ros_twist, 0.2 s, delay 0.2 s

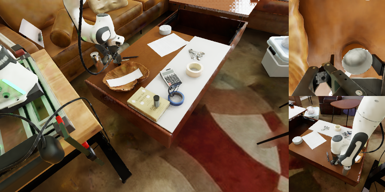R 512 239 13, -1 0 -100, 9 100 0, 73. Camera 149 -591 699, 35 51 -79, 76 -65 -9

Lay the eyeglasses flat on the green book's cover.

twist: {linear: {x: 0.000, y: 0.000, z: 0.000}, angular: {x: 0.00, y: 0.00, z: 0.00}}
gripper: {position: 0.074}
